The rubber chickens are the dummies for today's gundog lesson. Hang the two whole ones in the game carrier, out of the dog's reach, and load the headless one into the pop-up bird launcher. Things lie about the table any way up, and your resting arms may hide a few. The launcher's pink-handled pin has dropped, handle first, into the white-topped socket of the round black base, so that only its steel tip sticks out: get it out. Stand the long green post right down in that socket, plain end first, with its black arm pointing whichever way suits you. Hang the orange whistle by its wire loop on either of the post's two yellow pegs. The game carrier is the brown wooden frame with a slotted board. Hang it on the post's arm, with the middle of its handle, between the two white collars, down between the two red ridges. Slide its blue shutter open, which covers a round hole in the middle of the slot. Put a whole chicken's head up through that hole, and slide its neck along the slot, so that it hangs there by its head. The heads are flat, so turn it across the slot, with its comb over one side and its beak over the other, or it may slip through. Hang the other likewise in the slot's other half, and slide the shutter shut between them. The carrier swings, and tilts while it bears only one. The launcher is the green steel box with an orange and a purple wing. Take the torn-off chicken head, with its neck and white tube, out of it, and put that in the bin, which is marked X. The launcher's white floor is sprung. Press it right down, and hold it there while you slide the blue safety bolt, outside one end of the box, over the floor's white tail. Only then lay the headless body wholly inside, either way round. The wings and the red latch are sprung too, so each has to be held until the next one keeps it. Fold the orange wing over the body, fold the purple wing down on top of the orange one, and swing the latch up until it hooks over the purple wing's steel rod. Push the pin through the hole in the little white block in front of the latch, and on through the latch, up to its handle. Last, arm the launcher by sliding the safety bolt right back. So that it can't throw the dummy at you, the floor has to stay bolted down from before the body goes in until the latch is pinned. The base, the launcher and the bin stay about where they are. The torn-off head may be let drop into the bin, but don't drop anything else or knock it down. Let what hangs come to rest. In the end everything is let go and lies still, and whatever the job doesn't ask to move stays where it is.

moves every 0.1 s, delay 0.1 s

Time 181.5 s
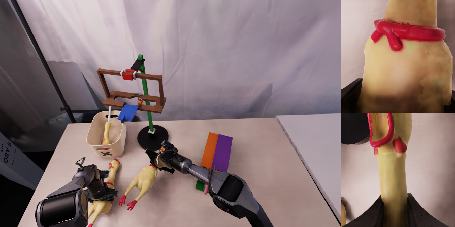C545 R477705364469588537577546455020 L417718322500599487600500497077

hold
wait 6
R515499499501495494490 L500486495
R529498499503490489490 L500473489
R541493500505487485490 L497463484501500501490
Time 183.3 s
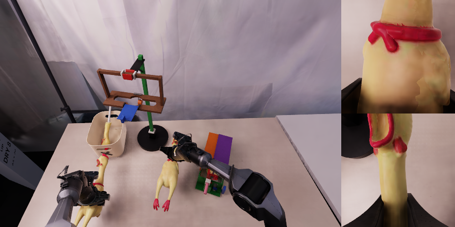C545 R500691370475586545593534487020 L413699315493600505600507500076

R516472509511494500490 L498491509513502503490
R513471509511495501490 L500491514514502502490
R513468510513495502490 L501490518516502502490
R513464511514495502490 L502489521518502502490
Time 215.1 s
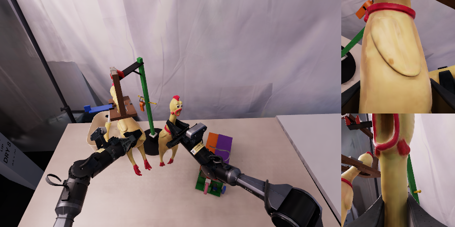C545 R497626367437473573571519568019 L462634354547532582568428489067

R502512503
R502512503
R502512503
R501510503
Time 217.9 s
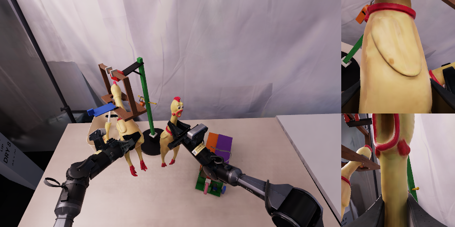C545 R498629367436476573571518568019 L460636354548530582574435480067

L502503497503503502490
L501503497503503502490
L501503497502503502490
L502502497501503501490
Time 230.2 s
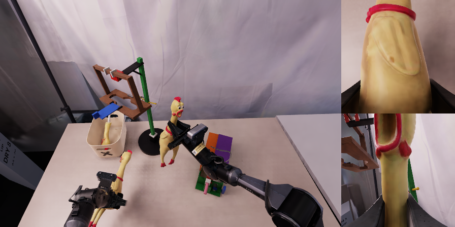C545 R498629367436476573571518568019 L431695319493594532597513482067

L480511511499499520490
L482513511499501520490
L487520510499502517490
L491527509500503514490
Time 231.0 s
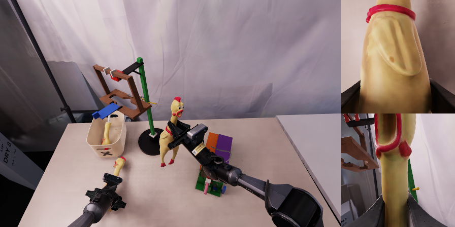C545 R498629367436476573571518568019 L423707321465590528590540481067

L504514504
L503513503
L503513503
L503513502
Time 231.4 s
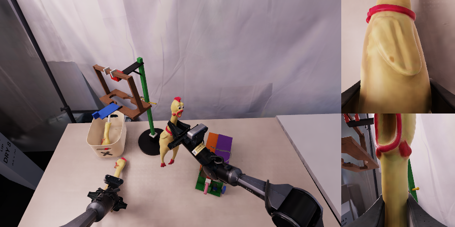C545 R498629367436476573571518568019 L423710322465589528590540482067

L503510502
L503510502
L503511501
L504511501
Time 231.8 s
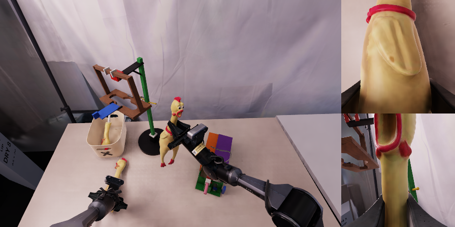C545 R498629367436476573571518568019 L423713322465589529590541482067

L504509500
L504508500
L504508500498502499533
L504508501498503499533
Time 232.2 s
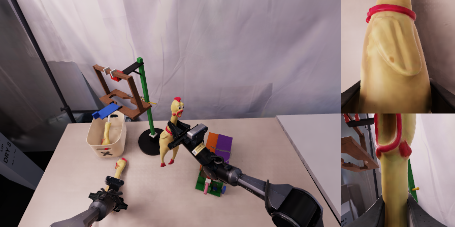C545 R498629367436476573571518568019 L423713322465589530589541482073

L504507501498503499526
L503505501499502499506
L502503500
hold
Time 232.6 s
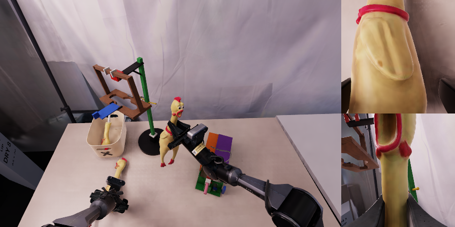C545 R498629367436476573571518568019 L424715323466590529589540480098

hold
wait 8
L502493498
L505486495
L507479494
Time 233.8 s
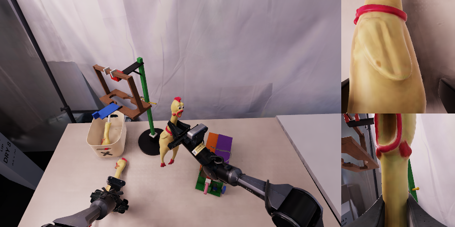C545 R498629367436476573571518568019 L425714322467590529589540479098

L508476493
L511469492
L513463491
L517455499503503498460
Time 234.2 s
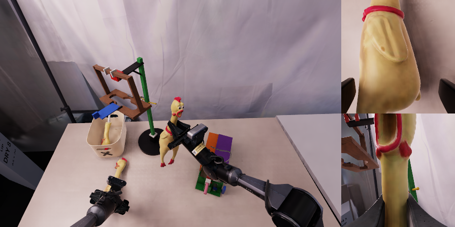C545 R498629367436476573571518568019 L428705319466589530589541478098

L521450507504506496460
L524444519508512494462
L525441526510516493481
L523437528513518493493
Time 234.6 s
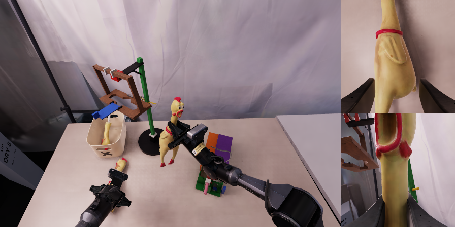C545 R498629367436476573571518568019 L434689324474588539588538471046

L521434527514518493500
L516431524516517495500
L514429521517516496500
L511427518518516497500
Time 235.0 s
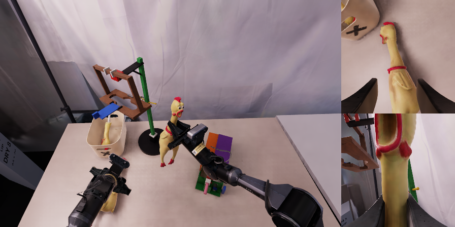C545 R498629367436476573571518568019 L439668334488581557582541460046

L509425515519515498500
L506424512520514500500
L504423510520513502500
L502422508521513503500
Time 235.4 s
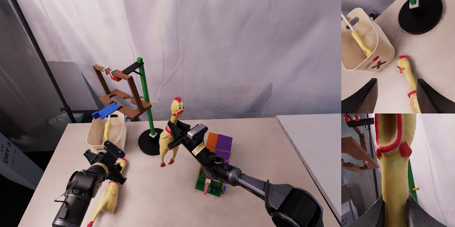C545 R498629367436476573571518568019 L441645339497567574575550457046

L500422506521512505500
L499422505521512507500
L499422505522511508500
L499426507521510509500
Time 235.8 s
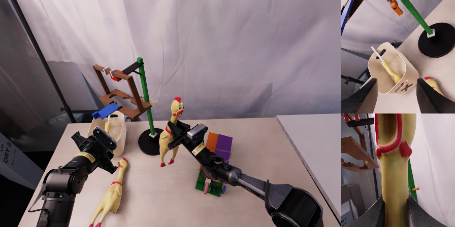C545 R498629367436476573571518568019 L439623342502551586566564460046

L499429511520510511500
L498433518519510512500
L498437523519509514500
L499443532519509515500
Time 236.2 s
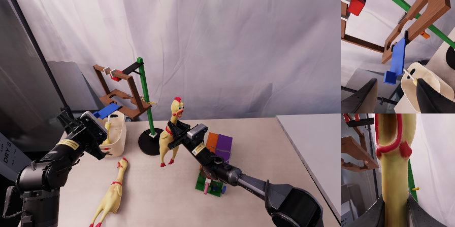C545 R498629367436476573571518568019 L438601346505533594551580469046

L498447539518509515500
L498460543515508513500
L499469541513507512500
L499475538512506510500
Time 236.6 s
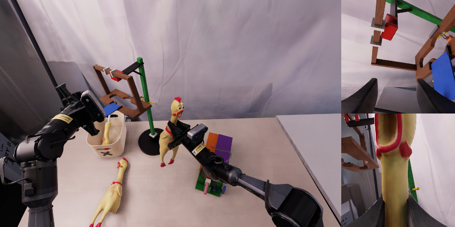C545 R498629367436476573571518568019 L436588362511520597531593478046

L500479527510504506500
L500484523508503504500
L501486520507503503500
L501487518507502503500
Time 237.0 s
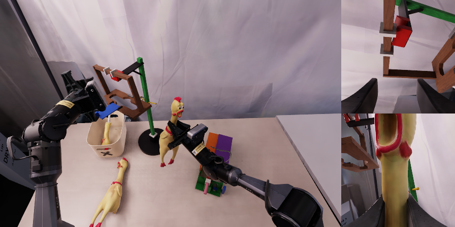C545 R498629367436476573571518568019 L435585372513515598522596482046

L501489515506502502500
L501489512506501501500
L502488509506501501500
L502488507505501500500
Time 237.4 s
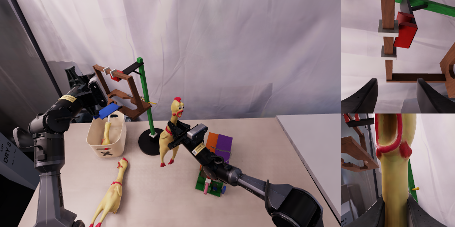C545 R498629367436476573571518568019 L434586377514513598517597485046

L502488506505502500500
L503488506505502500500
L502488506505502500500
L502488504504501499500
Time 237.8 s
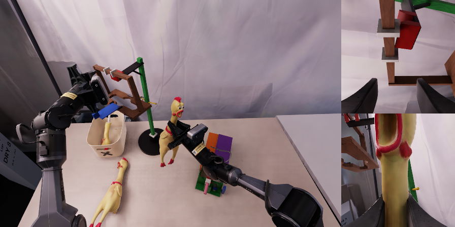C545 R498629367436476573571518568019 L435586380515511598515598486046

L502489501504501499500
L502489498503500498500
L502489497503500498500
L501489497503500498500
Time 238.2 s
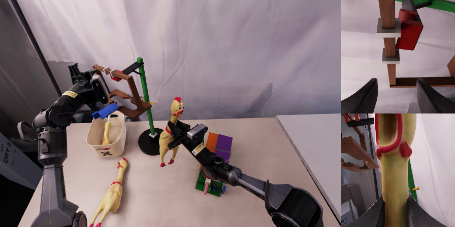C545 R498629367436476573571518568019 L435585381515511598514598487046

L501489497503500498500
L501491498503500498500
L501494498
L501497499
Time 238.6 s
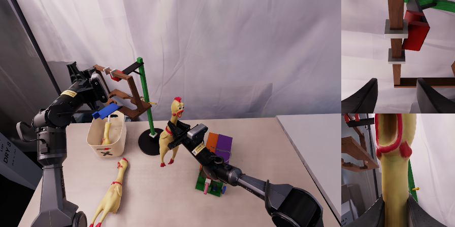C545 R498629367436476573571518568019 L434583381515508598515598489046

L501498499
hold
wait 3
L502500508500500500490
L503501517500500500490
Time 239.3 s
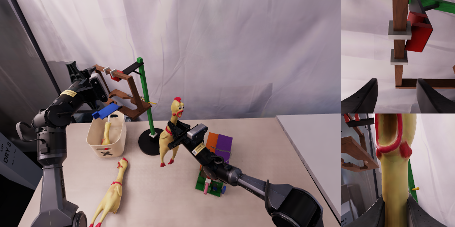C545 R498629367436476573571518568018 L435582381515507599516598490041

L503502517499500500495
L503507520
L503508520
L504507519
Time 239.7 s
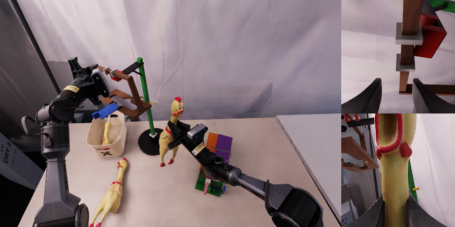C545 R498629367436476573571518568018 L435582386516506599517598491036

L503507515
L503507513
L502507512
L503508512
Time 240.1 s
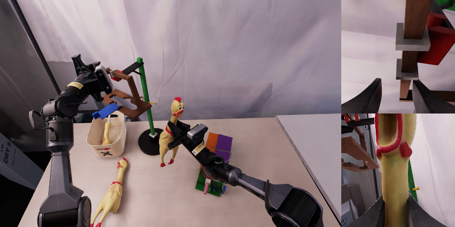C545 R498629367436476573571518568018 L436582390515506599518598491036

L503508512498501502494
L503508512498501502494
L503508510
L503508507
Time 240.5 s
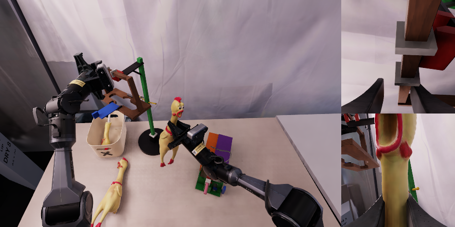C545 R498629367436476573571518568018 L436582394516506599517598491031

L502507504
L502507503
L501507503
L502506503498500502469
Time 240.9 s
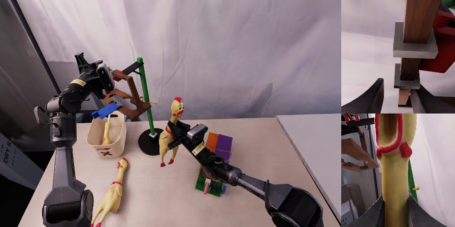C545 R498629367436476573571518568018 L436582394516506599517598491031

L501506503498500501469
L500502502499500501484
L500499500500500500489
L500497499501500500489
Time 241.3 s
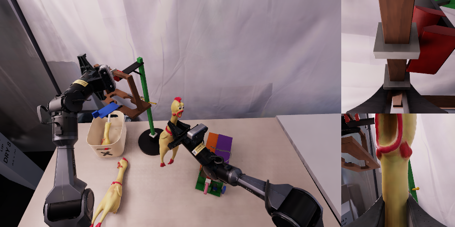C545 R498629367436476573571518568018 L437585395516509598516598488012

L500497499501500499489
L500498499
L500498499
L500498499
L500498499
L500498499
L500498499
L500498499
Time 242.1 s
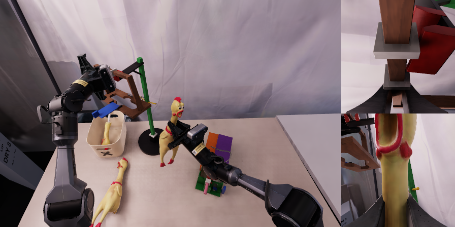C545 R498629367436476573571518568018 L437585395516509598516598489012

L500498499
hold
L500498499
L500498499
hold
L500498499
L499495499
L498491499
L499491499501498501490
L499494500501496503490
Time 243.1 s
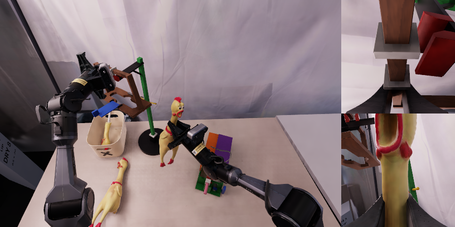C545 R498629367436476573571518568018 L437581394516507598516598491012

L499499502501495504490
L501498501502495505490
L501496500504494505490
L501496499504494506490
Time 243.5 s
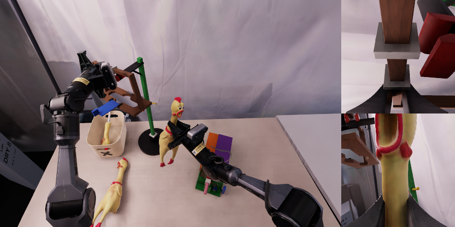C545 R498629367436476573571518568018 L437581394511507599512599492012

L501495498504494506490
L501495498504494506490
L501495498505494505490
L501495498505494505490
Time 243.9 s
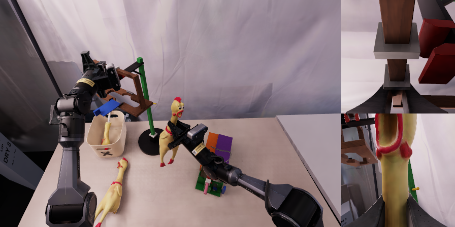C545 R498629367436476573571518568018 L438581394505504600506600496012

L501494498505494506490
L501494498505494506490
L500494498504496505490
L499495498502497503490
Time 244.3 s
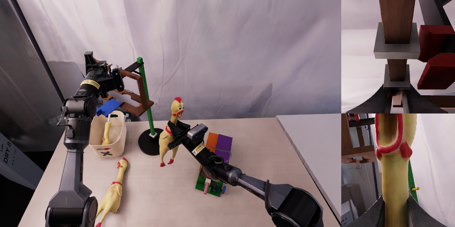C545 R498629367436476573571518568018 L439580394500500600501600500012

L499496499
L500497499
L500497499
L500497499
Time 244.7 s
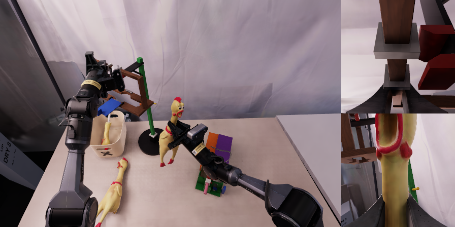C545 R498629367436476573571518568018 L439580393498500600500600500012

L500497499
L500497499
hold
hold
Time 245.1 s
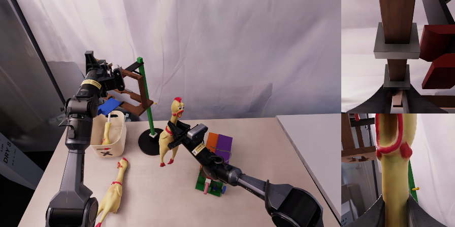C545 R498629367436476573571518568018 L439579393498499600499600501012

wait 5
L501502501
L502504501
L503506501
L503507501
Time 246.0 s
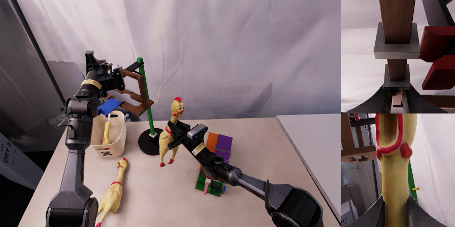C545 R498629367436476573571518568018 L439579393498499600499600501012

L502507500
L501506499
L501506499
L501506499
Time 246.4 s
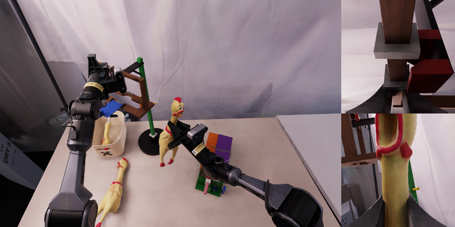C545 R498629367436476573571518568018 L440582393498500600499600500012

L501506499
L500506499
L500506499
L500506500
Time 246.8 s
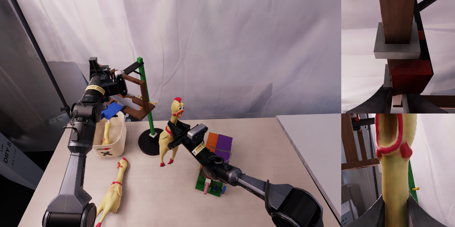C545 R498629367436476573571518568018 L440585393498500600499600500012

L500504500
hold
hold
hold
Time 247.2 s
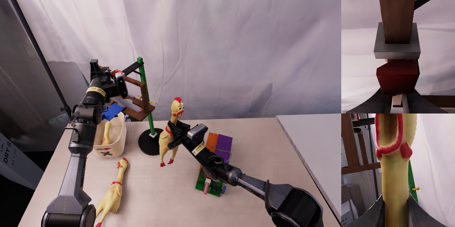C545 R498629367436476573571518568018 L440586394498500600499600500012

hold
hold
hold
hold
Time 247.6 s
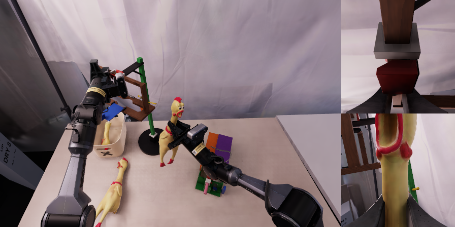C545 R498629367436476573571518568018 L440586393498499600499600501012

hold
L500500500500500500523
L500500500500500500523
L500500500500500500516
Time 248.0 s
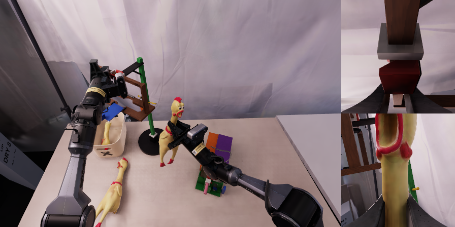C545 R498629367436476573571518568018 L440584393498497600500600503032

L500505502
L500508503
L500508503
L500507503
L500507503
L500507503
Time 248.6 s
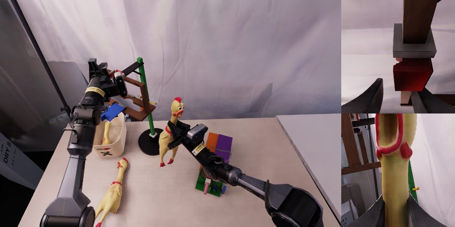C545 R498629367436476573571518568018 L440584392498497600500600503033

L500506503
L500505502
L500504490
L500503477
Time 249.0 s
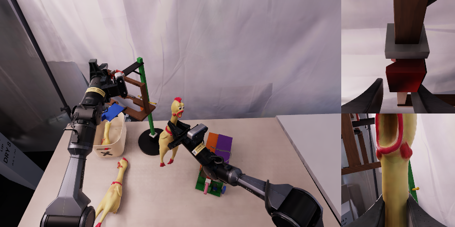C545 R498629367436476573571518568018 L440586393498499600500600501033

L500499466
L500492461502500498500
L500492457502501493537
L500495455500501489537
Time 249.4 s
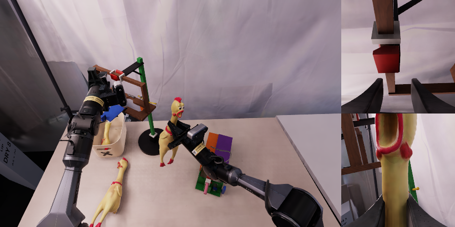C545 R498629367436476573571518568018 L440588382498501600500600499048

L500499453499500487521
L501499465499500489500
L500504467498500488500
L499510465497500488500
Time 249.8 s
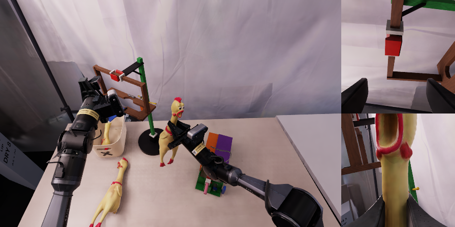C545 R498629367436476573571518568018 L440589369498503600512599497069

L499515460495499486500
L499510468497499488500
L498514471496499488500
L497521471495498488500
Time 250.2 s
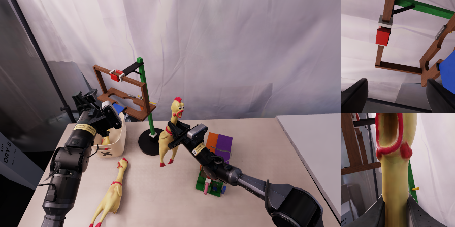C545 R498629367436476573571518568018 L440594358498509600526596492069

L497528468494498487500
L497520475496498490500
L497523479495498491500
L497528482495497490500
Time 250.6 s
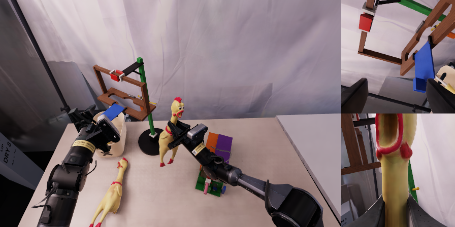C545 R498629367436476573571518568018 L440603350497516599537592486069

L496535481493497489500
L496527486495497491500
L497528492495497491500
L498532497495496489500
